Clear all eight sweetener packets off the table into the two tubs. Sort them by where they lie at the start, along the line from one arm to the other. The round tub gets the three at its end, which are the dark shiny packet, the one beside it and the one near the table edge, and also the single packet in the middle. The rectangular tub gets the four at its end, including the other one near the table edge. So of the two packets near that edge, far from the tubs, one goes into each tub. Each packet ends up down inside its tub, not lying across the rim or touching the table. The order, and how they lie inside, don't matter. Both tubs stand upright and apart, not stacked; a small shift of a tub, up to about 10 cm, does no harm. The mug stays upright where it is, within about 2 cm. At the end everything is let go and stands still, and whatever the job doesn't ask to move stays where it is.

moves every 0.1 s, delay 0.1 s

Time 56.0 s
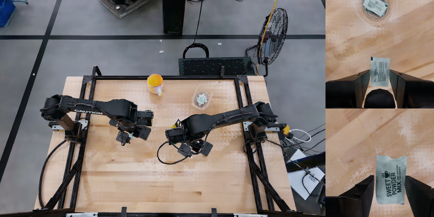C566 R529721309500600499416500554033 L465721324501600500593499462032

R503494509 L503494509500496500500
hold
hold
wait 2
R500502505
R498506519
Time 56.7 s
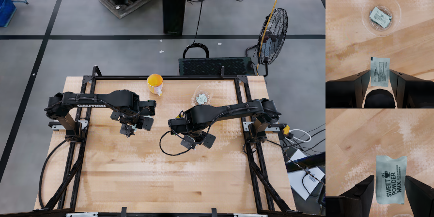C566 R530718314500600500415500553033 L466718329501600501595499469032

R497511537
R499517555
R504521568501500500500
R511523576
R520525579
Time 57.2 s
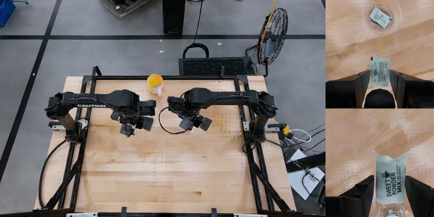C566 R531726338500600499415500553033 L466718329501600501595499469032

R529526577501500500500
R536524571
R539522561501500499500
R538519549
R531514535
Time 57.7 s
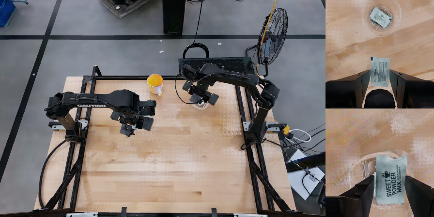C566 R547738373500600499416500554033 L466718329501600501595499469032

R519509520
R507504507
hold
hold
hold
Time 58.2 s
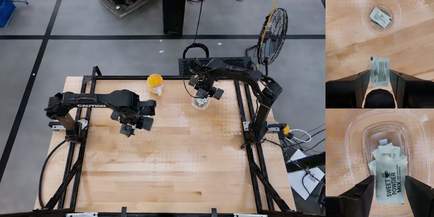C566 R553741380500600499415500553033 L466718329501600501595499469032

hold
L509512514500499500500
L526541547500497500500
L533566576501495500500
L522560570501496500500
L508529534
L501506506
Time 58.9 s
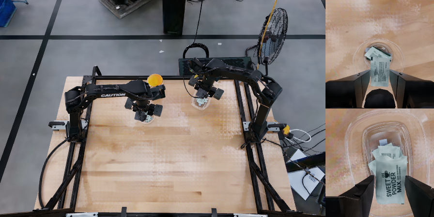C566 R553741380500600499415500553033 L476739353501600501597499475032

L501499498
hold
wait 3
R500505500 L500506500
R500511501 L500512500
R500514501 L500515500
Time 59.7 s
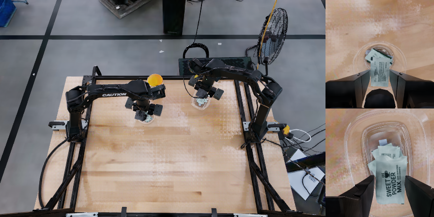C566 R553742380500600500415500553033 L475741353501600501597499474032

R500514500 L500515500
R500514500 L500515500
R501514500 L500515500
R500508500501500500514 L500509500500500501514
R500503500501500500510 L500503500500500501512
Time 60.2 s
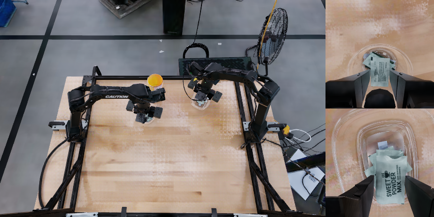C566 R553749380500600500415500553034 L475748354501600501597499474033

R500500500500500500506 L500500500500500500508
hold
hold
hold
R501485499 L499485500
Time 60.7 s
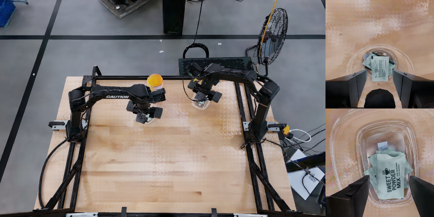C566 R553749380500600500415500553043 L475749353500600501597500474043

R502472498 L498471499
R511464491500500500537 L487464496500500500537
R519466483500500500537 L475466492500500500537
R527467475500500500525 L465467489500500500525
R532468470500500500506 L459468487499500500506
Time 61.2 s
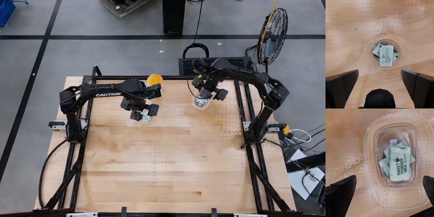C566 R558735376500600500415499553076 L469735351501600501597500474077

R521482481 L473481492
R507494493 L491494498
hold
hold
hold
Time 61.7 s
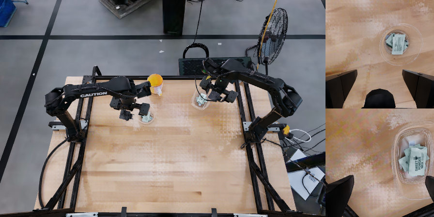C566 R565728370499600500415499553079 L461728349501600500597499475079

hold
hold
hold
hold
hold
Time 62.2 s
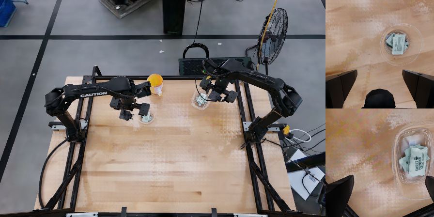C566 R565728370500600500415499553079 L460728349501600500597499475079

hold
hold
hold
hold
hold
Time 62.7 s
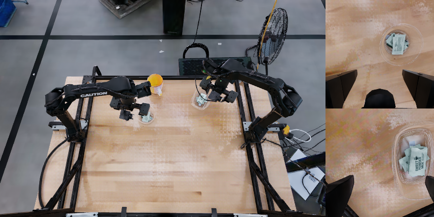C566 R565728370500600500415499553079 L460728349501600500597499475079

done
